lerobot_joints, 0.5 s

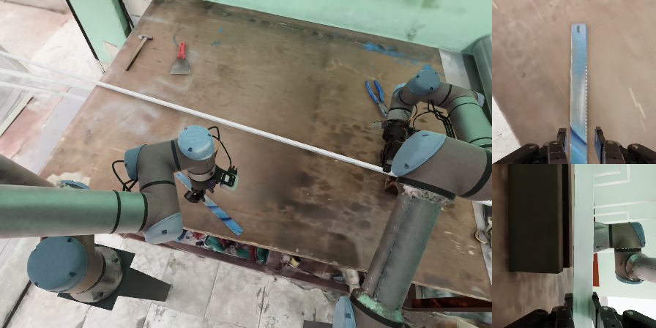R joints 81 -30 47 -35 -93 -87, 532 -390 82, -94 11 -31, -30 9 95, 22. L joints 29 -96 134 -129 -89 59, 296 178 75, 0 0 -100, 87 -49 0, 34. Camera -3 21 874, 48 7 -88, 23 -97 5
{"right_j1.pos": 81.0, "right_j2.pos": -29.7, "right_j3.pos": 47.2, "right_j4.pos": -35.1, "right_j5.pos": -92.5, "right_j6.pos": -86.9, "right_grip.pos": 25, "left_j1.pos": 29.1, "left_j2.pos": -95.5, "left_j3.pos": 134.3, "left_j4.pos": -128.9, "left_j5.pos": -89.5, "left_j6.pos": 59.2, "left_grip.pos": 39}

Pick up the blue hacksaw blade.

{"right_j1.pos": 80.8, "right_j2.pos": -28.7, "right_j3.pos": 48.5, "right_j4.pos": -37.5, "right_j5.pos": -92.5, "right_j6.pos": -87.5, "right_grip.pos": 0, "left_j1.pos": 29.7, "left_j2.pos": -87.3, "left_j3.pos": 138.3, "left_j4.pos": -140.8, "left_j5.pos": -89.5, "left_j6.pos": 59.7, "left_grip.pos": 37}
